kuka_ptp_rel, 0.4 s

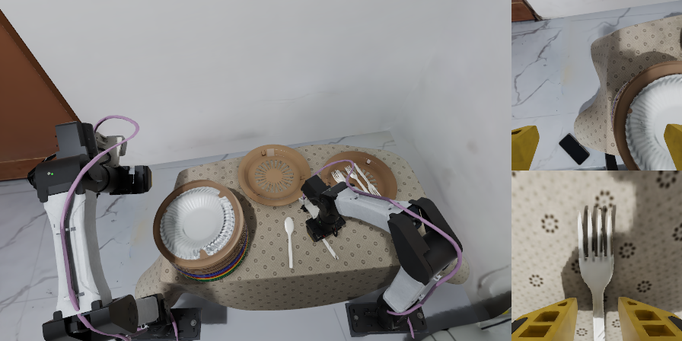R joints 31 100 57 -47 0 3, 247 -162 21, 1 0 -100, 47 -88 0, 32. L joints 14 77 99 -82 5 11, 278 362 317, 50 2 -87, 2 -100 -1, 94. Camera -118 43 943, 55 0 -83, -3 -100 -1

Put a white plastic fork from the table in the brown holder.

R: GRIP(32.4)
